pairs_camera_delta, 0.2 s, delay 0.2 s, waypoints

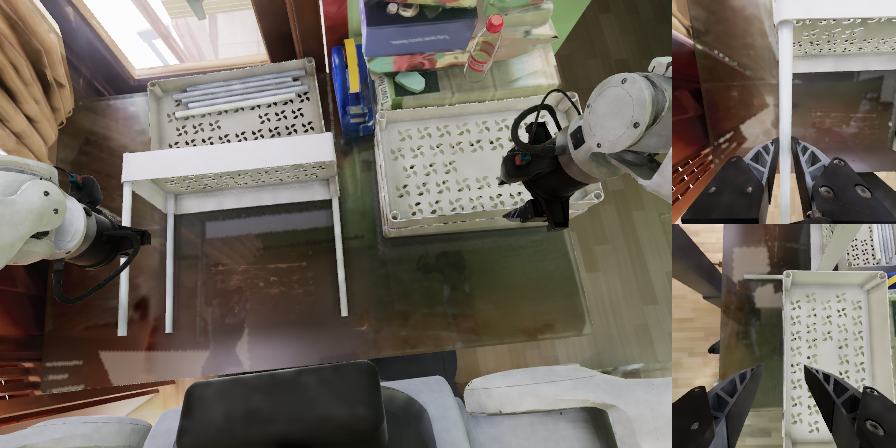R 261 -40 688, -22 28 94, -9 -96 26, 47. L -332 48 728, 4 23 97, 100 -7 -2, 12. Camera 892, -4 -26 -96

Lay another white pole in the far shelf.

R: position x=+0 y=+0 z=+0 rotation rx=-0.1 ry=+0.1 rz=-0.2 grip=+1 | L: position x=-1 y=+5 z=-1 rotation rx=+0.3 ry=-0.4 rz=+0.5 grip=-3
